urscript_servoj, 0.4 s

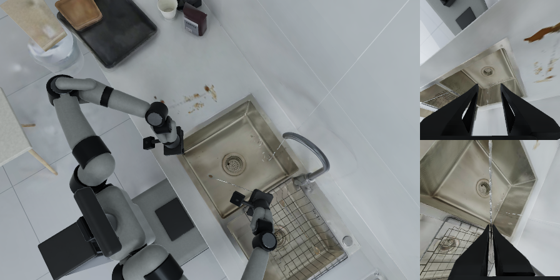R joints -49 68 -62 -109 -13 -15 -37, 441 -137 267, 25 52 -81, 71 47 53, 6. L joints -52 84 -55 -143 -66 -60 -42, 285 161 316, 17 -10 -98, 48 88 -1, 42. Camera 223 -163 1567, 14 22 -97, 85 -53 0
servoj([-0.8481, 1.1830, -1.0773, -1.9025, -0.2213, -0.2563, -0.6506]) # right
rq_move(238) # right
servoj([-0.8998, 1.4618, -0.9560, -2.4966, -1.1448, -1.0389, -0.7258]) # left
rq_move(137) # left

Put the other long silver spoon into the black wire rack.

servoj([-0.8653, 1.2978, -1.0368, -1.7413, -0.0460, -0.2133, -0.8134]) # right
rq_move(255) # right
servoj([-0.9951, 1.4482, -1.0639, -2.4604, -1.1784, -1.0107, -0.6900]) # left
rq_move(131) # left
